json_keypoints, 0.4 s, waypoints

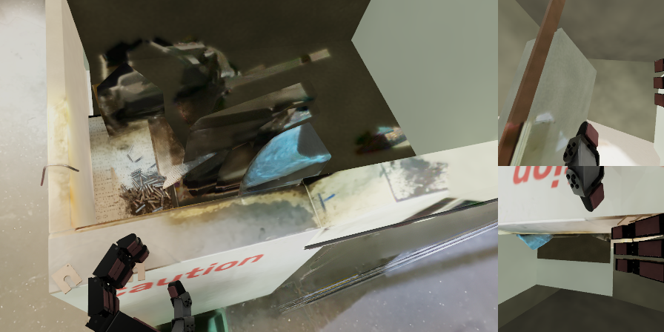R 450 -90 9, 60 16 -78, 72 32 62, 73, tips -29 89 164, -20 163 188, -18 189 166, -16 209 138. L 355 488 87, 79 1 -61, -61 -2 -79, 122, tips -34 -91 164, 69 -223 214, 64 -250 188, 61 -267 155. Camera 289 -115 700, 44 -25 -86, -26 -95 14
{"right": {"points": [377.4, -109.2, 102.7, 416.3, -104.6, -19.8, 482.8, -75.0, 37.4], "thumb": [-28.6, 89.2, 163.7], "index": [-20.0, 162.8, 188.0], "middle": [-18.4, 189.1, 166.1], "ring": [-16.2, 209.0, 138.3]}, "left": {"points": [259.7, 487.3, 160.4, 311.4, 486.4, 30.9, 398.0, 489.5, 143.4], "thumb": [-34.3, -91.1, 164.0], "index": [69.1, -222.8, 214.0], "middle": [64.5, -249.8, 188.4], "ring": [61.0, -266.7, 155.0]}}

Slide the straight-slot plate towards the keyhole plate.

{"right": {"points": [376.1, -105.1, 102.3, 414.7, -100.2, -20.2, 481.0, -70.9, 36.5], "index": [-19.8, 162.9, 188.1], "middle": [-18.3, 189.1, 166.1], "ring": [-16.1, 209.2, 138.5]}, "left": {"index": [68.7, -222.7, 214.0], "middle": [63.9, -249.6, 188.4], "ring": [60.7, -266.7, 155.0]}}
